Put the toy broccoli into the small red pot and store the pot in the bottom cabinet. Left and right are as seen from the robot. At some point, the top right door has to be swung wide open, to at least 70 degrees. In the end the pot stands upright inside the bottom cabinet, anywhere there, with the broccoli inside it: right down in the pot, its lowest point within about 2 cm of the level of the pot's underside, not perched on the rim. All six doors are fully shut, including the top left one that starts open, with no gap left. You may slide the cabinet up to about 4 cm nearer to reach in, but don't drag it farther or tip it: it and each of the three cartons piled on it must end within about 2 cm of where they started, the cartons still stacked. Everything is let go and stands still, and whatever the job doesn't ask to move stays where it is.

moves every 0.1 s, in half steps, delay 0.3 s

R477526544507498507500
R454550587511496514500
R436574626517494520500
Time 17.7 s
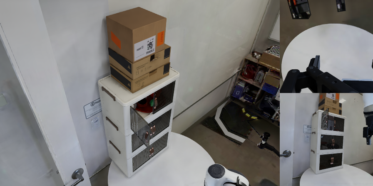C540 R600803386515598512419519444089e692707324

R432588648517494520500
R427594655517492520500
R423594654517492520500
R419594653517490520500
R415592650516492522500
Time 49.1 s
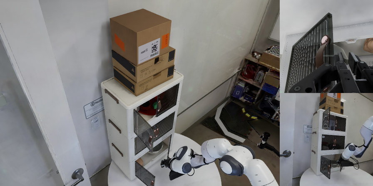C540 R551879493467571562411498455015e634753416

R563492500
R503458482
R464424466
R445394459
R444376454
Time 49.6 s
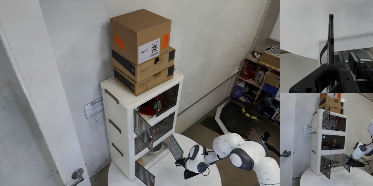C540 R577878496472572564408500460015e645743416

R466406465
R489442475e503458466
R507480487e507480487
R513504494497500495500
R511512496495500495500
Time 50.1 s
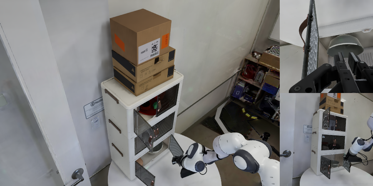C540 R568861490470569566408498460015e644733409

R504510499
R498506500
R494504499
R494504501
R494502501
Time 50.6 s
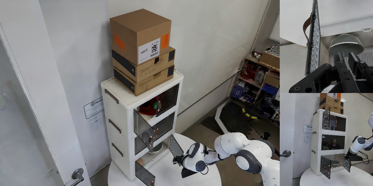C540 R570860489472570566408500461015e645731407

R495502503
R495502503
R497502505
R497502505
R497502505
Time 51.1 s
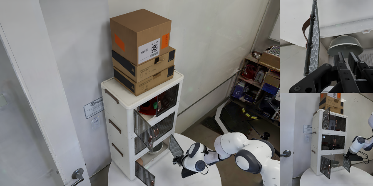C540 R569860488472571565408500460015e645731407

R497504504
R498504502
R498504500
hold
hold
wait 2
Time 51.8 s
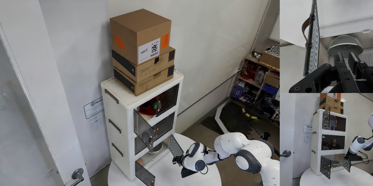C540 R569860489472571565408500460015e644731407

R496492501e498496498
R488478508504500501500e498492491
R478454516508502500500e497486485
R465424524513502498500e497476475
R451392531516502499500e495464462
R444358534521504498500e496452450
R440330535523504498500e498444440
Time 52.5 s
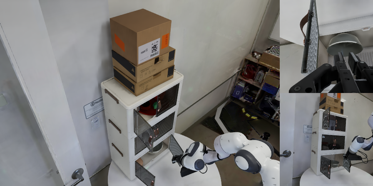C540 R567858490472570565408500460015e644731407

R440310533525506497500e501438431
R442296527525506497500e505436425
R446286518523508496500e507436422
R450282506521508496500e512436419
R456280493517508495500e516438418
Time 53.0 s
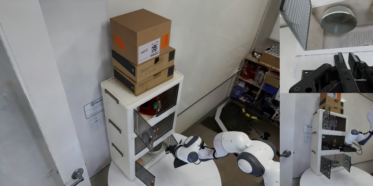C540 R553833497471564571408502461015e643725400

R465284483515506497500e521442416
R471292472511504498500e524446419
R479302461507502497500e528450422
R487316455504502499500e529454426
R492334449500500498500e530460431
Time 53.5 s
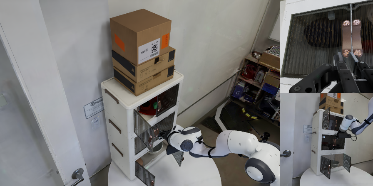C540 R539792498470555578408503461015e645716388

R498356447498500498500e531466437
R502380447498498498500e529470445
R507406453496498497500e526476452
R512432462e522482462
R516462471495502495500e518486473
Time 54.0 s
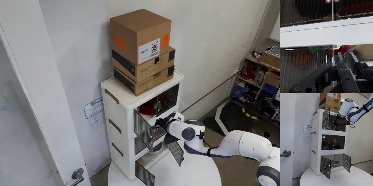C540 R532756491464552578409500458015e649709377

R518488481495504493500e512492482
R519506487495504493500
R518514491496506491500
R518516491496506491500
R518516491495506493500
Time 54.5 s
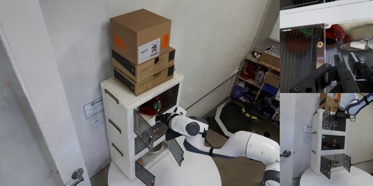C540 R530743486460551576411498455015e651706372

R518516491497506493500
R516512491497504493500
R512508490
R510504490
R508502491
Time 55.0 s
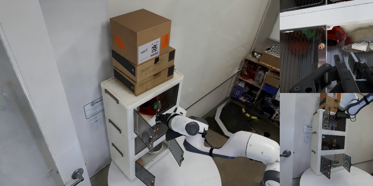C540 R531744486462552576410499456015e651706372

R507502493
R505502497
hold
hold
hold
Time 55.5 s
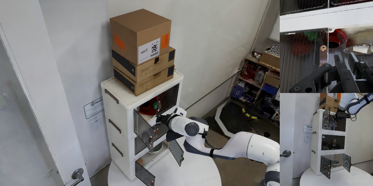C540 R532744485464553576410501457015e652706371

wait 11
R472500549
R448500596
R433500623502500502500
R422504635
R425508624
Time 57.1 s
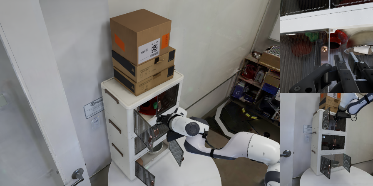C540 R533744486464554576410500457015e651707372

R430506606
R447500573
R461496543
R491494523
R518494512
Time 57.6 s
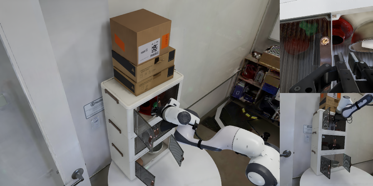C540 R524745505463553576410499456015e641715385

R535496497
R546498483
R562502465498498498500
R571504451
R602504437498492498500
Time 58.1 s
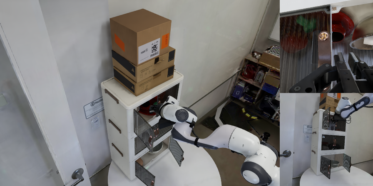C540 R523744508462552576410499456015e639718387

R629504426500486498500
R655504427500484498500
R677506431501484496500
R669508448499488494500
R650510462501490494500
